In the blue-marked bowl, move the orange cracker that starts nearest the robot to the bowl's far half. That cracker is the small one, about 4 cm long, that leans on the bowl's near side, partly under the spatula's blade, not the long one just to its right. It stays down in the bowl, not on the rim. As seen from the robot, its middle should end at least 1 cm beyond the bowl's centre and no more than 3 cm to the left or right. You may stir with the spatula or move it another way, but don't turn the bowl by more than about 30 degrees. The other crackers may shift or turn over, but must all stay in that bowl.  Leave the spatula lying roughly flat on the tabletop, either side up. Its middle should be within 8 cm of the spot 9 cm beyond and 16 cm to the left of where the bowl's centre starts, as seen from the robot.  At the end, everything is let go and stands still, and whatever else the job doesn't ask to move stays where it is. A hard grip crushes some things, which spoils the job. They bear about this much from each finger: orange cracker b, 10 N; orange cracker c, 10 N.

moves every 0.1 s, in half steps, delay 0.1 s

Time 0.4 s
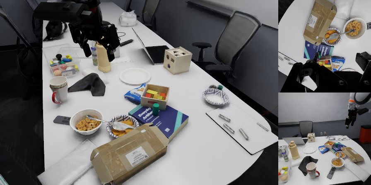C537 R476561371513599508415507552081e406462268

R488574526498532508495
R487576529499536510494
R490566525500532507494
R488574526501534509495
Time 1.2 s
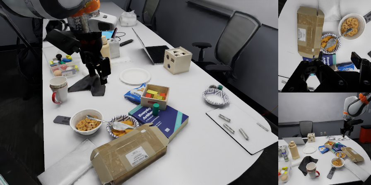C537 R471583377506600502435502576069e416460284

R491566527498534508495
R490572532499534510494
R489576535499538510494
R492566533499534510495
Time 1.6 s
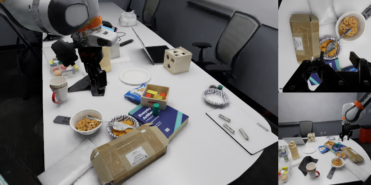C537 R468593379502600500448501586059e421461292

R489572535499536510495
R488578538500538512495
R492566536499534510500
R490574537499536510495
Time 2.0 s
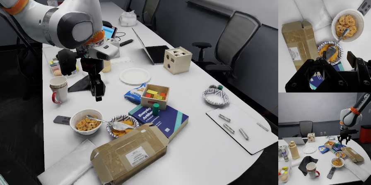C537 R466604382498600499463500593054e427463301

R487580539497538511495
R487568536499534510500
R486572537499532510495
R487568536499532510495
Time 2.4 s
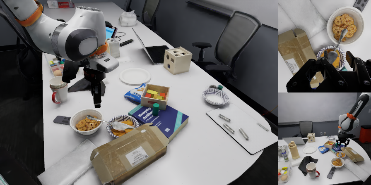C537 R464615385493600499478500598048e433467310

R486562535499530510500
R489550531500524507500
R490542530501522506500
R493534526500520504500
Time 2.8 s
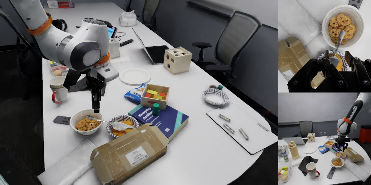C537 R462623387489599499490500600043e438471317

R493528523500518504500
R493524523500516504500
R495522522500514504500
R496518519500512504500
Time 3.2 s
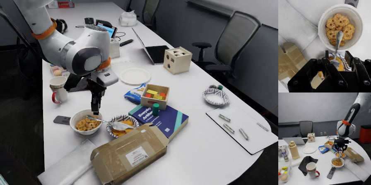C537 R461627389488599499497500600043e440473320

R496518519502512503495
R494518518501512502495
R494516518501510502500
R495510515501508502500
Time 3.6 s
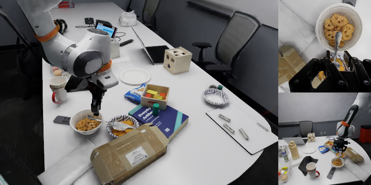C537 R461629390487599500501500600038e441475322

R497506514501506502500
R500502512
R500500512
R500498512
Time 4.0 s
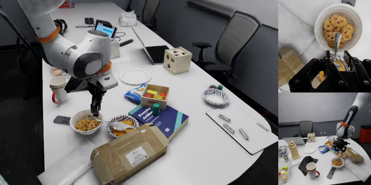C537 R461630390486599500502500600038e442476323

R499500510
R498500508
R499500506
hold
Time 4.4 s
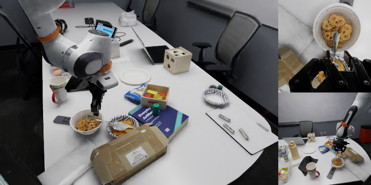C537 R461630391486599501503500600038e442476323

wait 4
R497518499499500503500
R494536501500500507500
R493548504501498509500
R494554506501496509500
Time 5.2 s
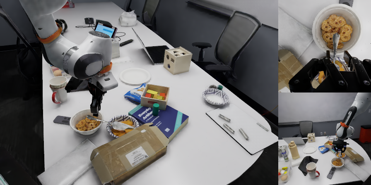C537 R460633391484599500505501600038e443478325

R500550507501496509500
R501538506503496508500
R504530507503496505500
R504524507503496505500
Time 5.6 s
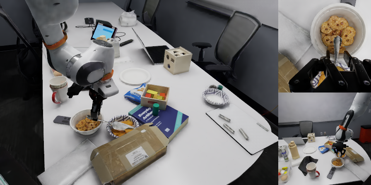C537 R459639392481598499505501600038e446481329

R503520505503496505500
R502514503504496502500
R504514502
R504516500
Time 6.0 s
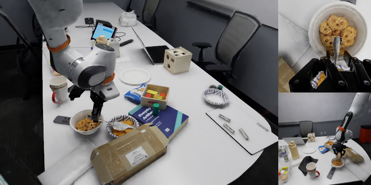C537 R459642392480598500505501600038e448484330

R504514500
R504510500
R506506501
R506502501501496502462
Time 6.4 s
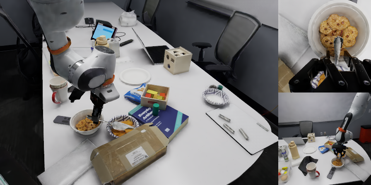C537 R459644392480598500505501600038e449485331

R506500501503496501462
R504500500501496502465
R502500499501498502476
R500500500501498502486
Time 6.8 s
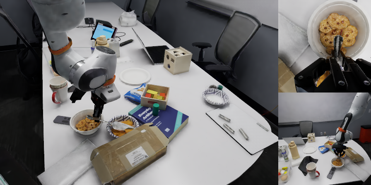C537 R459644392479598501503500600014e449485331

R497500499501500502487
R497500499500500500487
R497500499500500500488
hold
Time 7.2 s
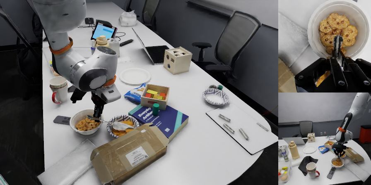C537 R459644392479598501503500600013e450485331

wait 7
R492490503
R486478504
R480464510
R481450514
R488434526
R496422535
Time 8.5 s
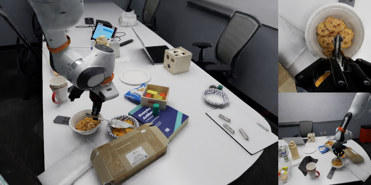C537 R457641395479598502501498600013e448484330

R502424537
R507430534496504500490
R506450517496504500490
R506468506494504499490
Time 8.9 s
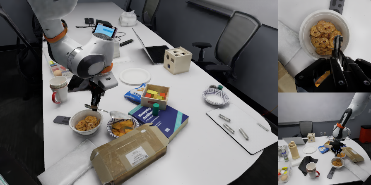C537 R456633402479598503501497600013e445481328

R504480495494504499490
R505484492493504500490
R505486492493502500490
R506484491494502499490
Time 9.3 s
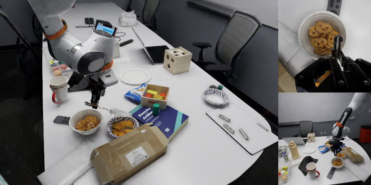C537 R456632402478598502502498600013e445480328

R507486496
R507488496
R504492495
R502496496
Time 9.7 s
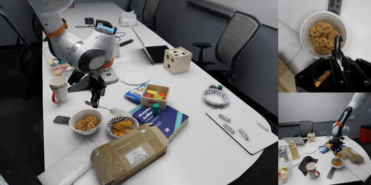C537 R457630402479598501503500600013e444480328

hold
R499504498
R499504498
R499504498
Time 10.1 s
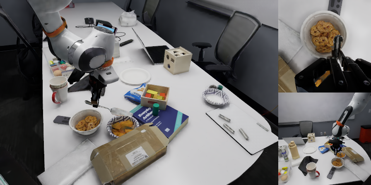C537 R457630401479598501503500600013e444479327

R499504498
R499504498
R499504498
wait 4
R497504525501500494490
R493508549500500488490
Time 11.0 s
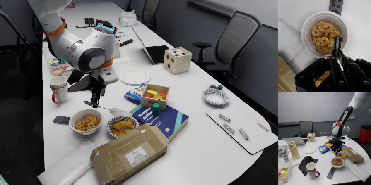C537 R457630401480598500503500600013e443480328

R488512578500502481490
R482516600502502477490
R483522612501502476490
R485534613502502473490
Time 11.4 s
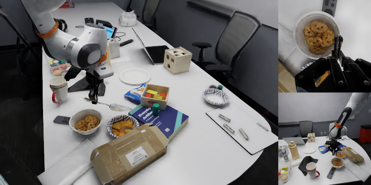C537 R454630411490599499502501600013e438482333

R492544611501502471490
R495548602502502473490
R498564591501502483490
R500578583501500490490
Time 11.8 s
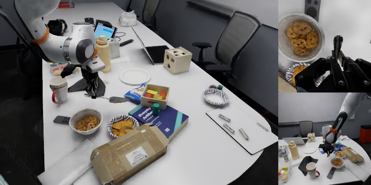C537 R451634423503600499503501600013e432489341

R507568564
R510574550
R509570541
R506566536
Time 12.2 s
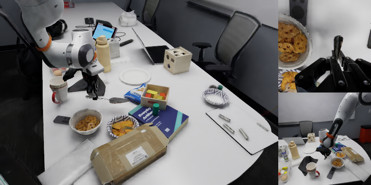C537 R450642429505600498503501600013e431496348

R504558533
R502550529
R503544527
R501536525
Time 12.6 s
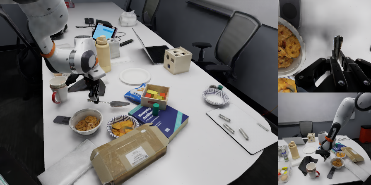C537 R451650431505600498503502600013e431502351

R502532522
R503526520
R502526518
R502526515
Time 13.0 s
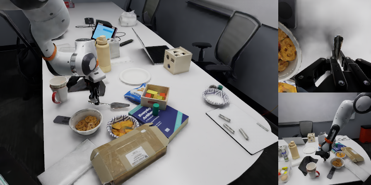C537 R451653432505600498503502600013e431505353

R502528515
R502524515
R502520515
R502514515
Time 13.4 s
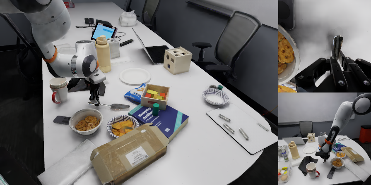C537 R451655432505600498503502600013e431507354

R502510515504502500520
R501510513504502500520
R502510511503500501520
R500508507502500499510
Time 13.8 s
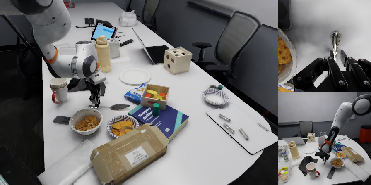C537 R451656434505600499503501600027e431508354

R499506503
hold
hold
hold
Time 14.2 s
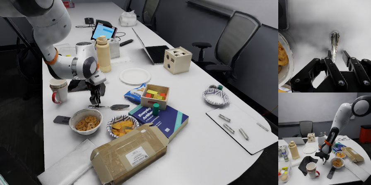C537 R451657434506600500503500600033e431509354

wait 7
R499470498
R499444498
R510416486498496501468
R520396468498492501468
R537410439496478500471
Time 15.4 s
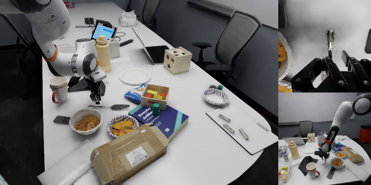C537 R452650437506600502503497600020e431505352

R551430416496462500481
R562458400493454500491
R566476398496452500500
R548486418498460501500
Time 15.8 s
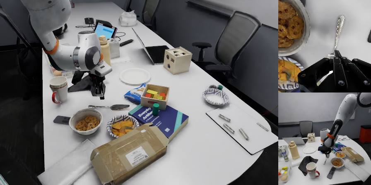C537 R462642427508600502486500599001e435496347

R544488423500460500500
R542486424500458500500
R533484435501462502500
R539482431501460502500
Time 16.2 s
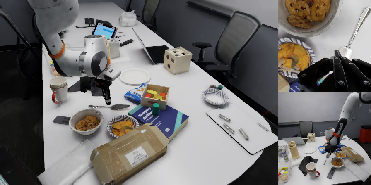C537 R471643417508600503469500595001e440493342

R545480429501456502500
R539482438500462500500
R543482433500460500500
R541482437502460499500
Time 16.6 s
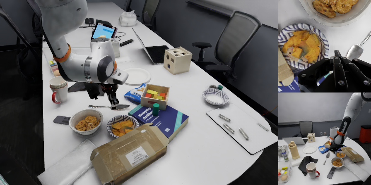C537 R479642409508600504453500588001e446490338

R537482439503462501500
R533484444501466502500
R527484453501470502500
R519484462500474500500
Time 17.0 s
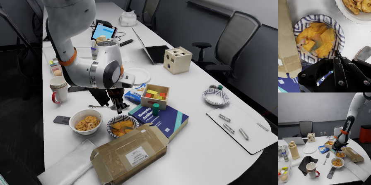C537 R485642402508600505442500581001e450489334

R511484469502478499500
R506486475502480499500
R503486479501482502500
R505486478501484502500
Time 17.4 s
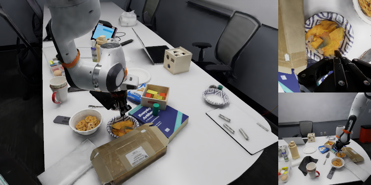C537 R488641398508600506435501576001e452488332

R508486479501484502500
R510486478502484499500
R506486482502486499500
R499486487500490500500
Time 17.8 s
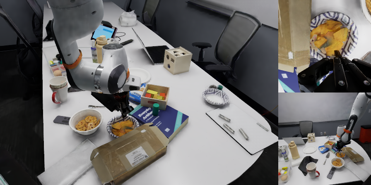C537 R491641396508599507431500573001e454487330

R495488489501492502500
R495488492501492502500
R495488492501494502500
R495488492500494500500
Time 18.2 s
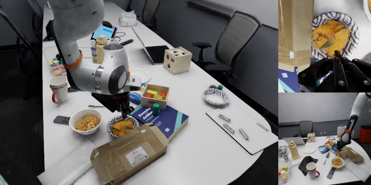C537 R490641396507600507430500572001e454487330

R496488493
R497490495
R498494497
hold
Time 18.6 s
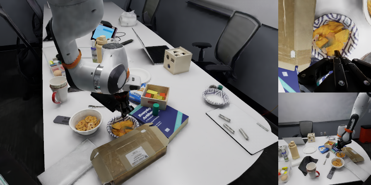C537 R490639395507599507429500570001e454486328

hold
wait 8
R498516489493504497500
R494530475485506495500
R490548457475512490500
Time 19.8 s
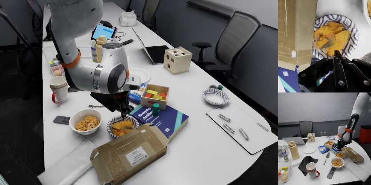C537 R490640394508600506429501570001e453486329

R484556448468514487500
R487552456471514487500
R491546466473512486500
R500540474475512487500
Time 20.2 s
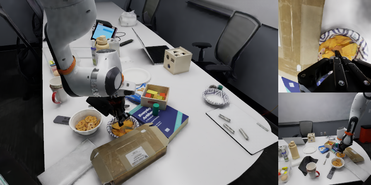C537 R486647386512599491433515573001e448488335

R505534478478510488500
R508528486482508490500
R508524490488508491500
R507522493491508494500
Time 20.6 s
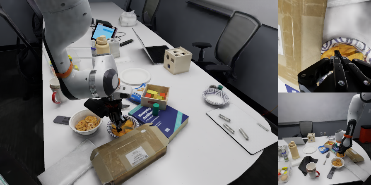C537 R485651382515597483436523573001e445491339

R507520496491508494500
R506520499494508494500
R504522502495508496500
R503522505497508495500
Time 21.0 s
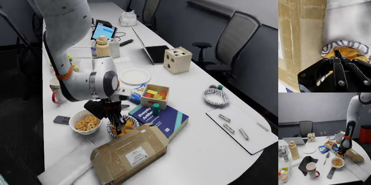C537 R485654381516597480438525574001e444493341

R503518505497508495500
R503514505498506497500
R504508507498504497500
R506506506
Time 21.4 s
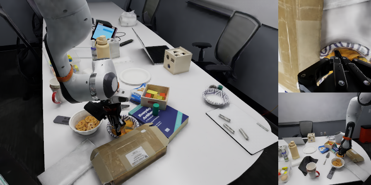C537 R485655381516597479439526575001e444494342

R506504506
R505504504
R505504504
R501504502
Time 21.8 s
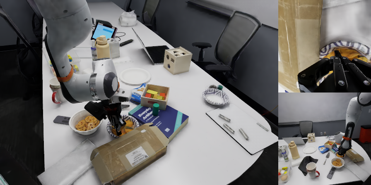C537 R485655382516596479440527575001e444495343

hold
hold
hold
hold
